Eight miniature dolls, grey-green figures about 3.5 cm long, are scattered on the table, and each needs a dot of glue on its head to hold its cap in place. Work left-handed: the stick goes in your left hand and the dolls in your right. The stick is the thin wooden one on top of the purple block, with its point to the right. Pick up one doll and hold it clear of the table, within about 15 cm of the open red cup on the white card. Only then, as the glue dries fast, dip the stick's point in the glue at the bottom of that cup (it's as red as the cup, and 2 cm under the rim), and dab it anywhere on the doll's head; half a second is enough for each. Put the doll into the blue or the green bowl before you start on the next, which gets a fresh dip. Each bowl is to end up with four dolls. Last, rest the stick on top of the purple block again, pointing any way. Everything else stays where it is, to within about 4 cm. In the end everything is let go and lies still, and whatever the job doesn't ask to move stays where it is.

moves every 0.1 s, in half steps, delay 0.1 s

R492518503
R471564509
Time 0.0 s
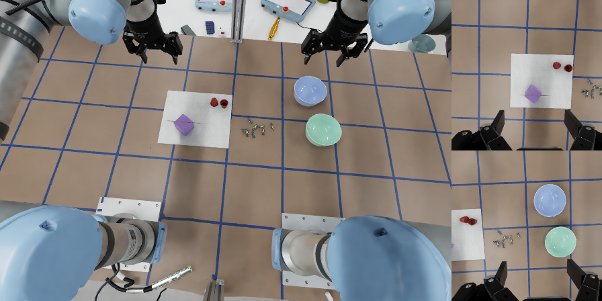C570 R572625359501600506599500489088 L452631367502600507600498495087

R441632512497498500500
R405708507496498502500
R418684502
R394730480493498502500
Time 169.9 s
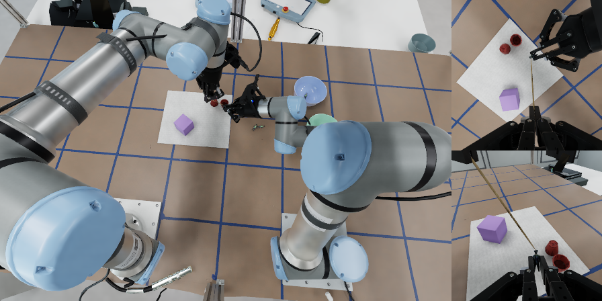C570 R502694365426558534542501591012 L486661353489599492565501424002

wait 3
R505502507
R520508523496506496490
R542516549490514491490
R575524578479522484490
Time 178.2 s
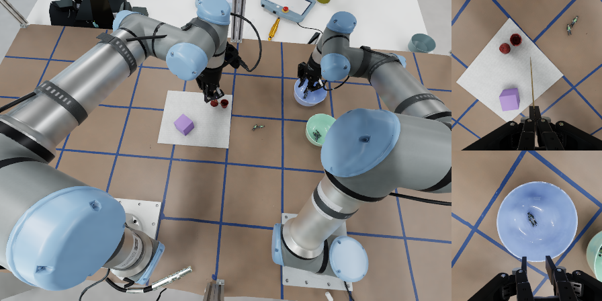C570 R586693386500600499551500414031 L486662353489599491565500424002

R327566409501552499500
R323568395500554500500
R327568385500554500500
R338566381500554500500
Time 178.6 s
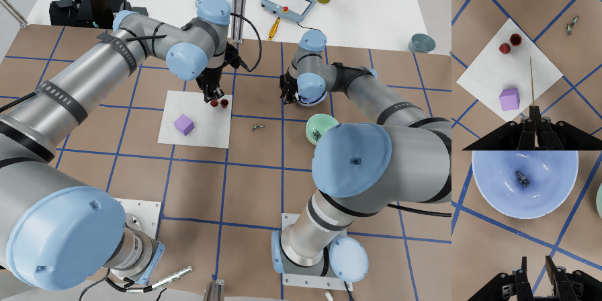C570 R566701376500600499532500405031 L486662353489599491565500424002

R353560382500550500500
R375552391501544499500
R400542405501536499500
R428530427501528499500
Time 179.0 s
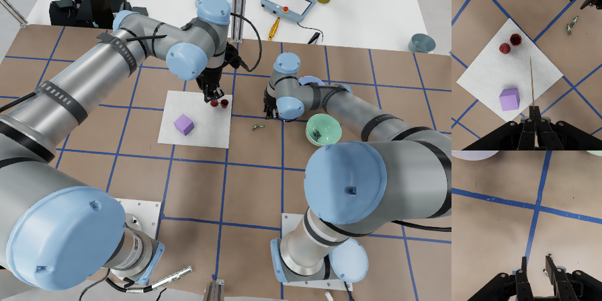C570 R546709361500600499509499400031 L486662353489599491565500424002

R454520453500518500500
R473510473500510500500
R485506487
R493502493
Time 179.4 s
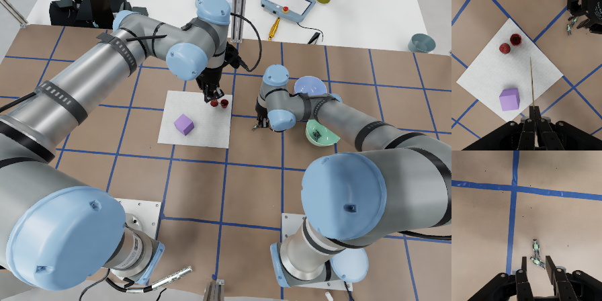C570 R541711355500600499503499400031 L486662353489599491565500424002

R496500499
hold
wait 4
R507504501501500501495 L500506508
R516508501500500500495 L504514517
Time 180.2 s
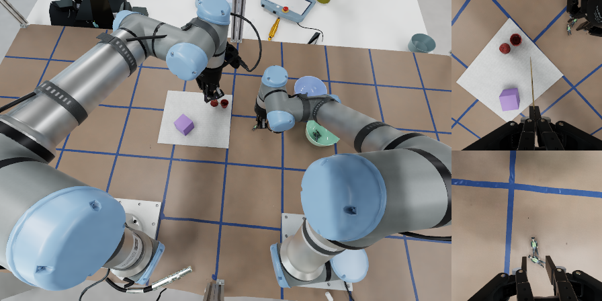C570 R540711355500600499502499400031 L486662353489599491565500424002

R521516500500500500495 L504520525
R524522500 L506524532
R521528500 L506524535
R517532499 L505526537
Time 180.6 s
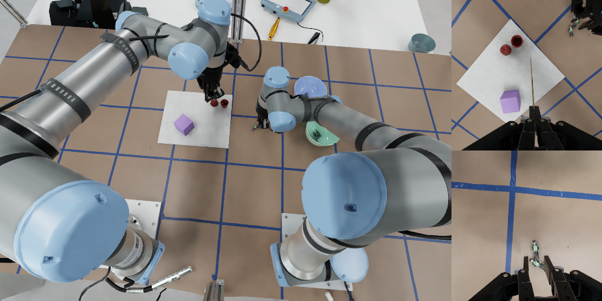C570 R542713355500600500502500400026 L486664356489599491565500424002

R513534498 L505526537
R508534497 L505526539
R505530497 L505526539
R504526498 L505526539
